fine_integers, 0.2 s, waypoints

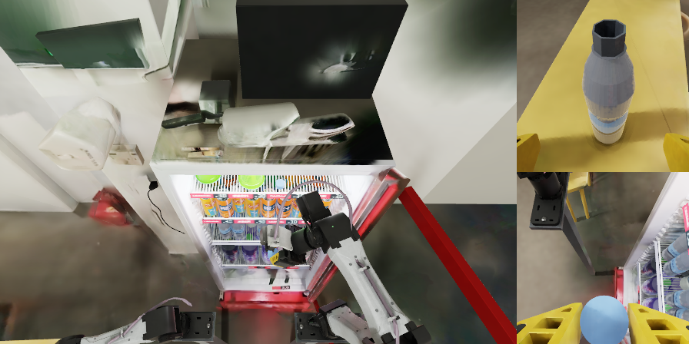R 158 -54 688, -3 67 -74, 100 4 -1, 29. L -142 677 179, -26 84 -47, 95 30 -1, 81. Camera -99 -22 1448, 57 1 -82, 1 -100 -1
15794,-5378,68844,-17502,-18150,-6713,2875,-14200,67733,17887,-12819,-17343,-7584,8129

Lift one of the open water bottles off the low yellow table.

15792,-5383,68843,-17498,-18148,-6715,0,-14520,70173,16380,-12575,-16952,-7926,8176
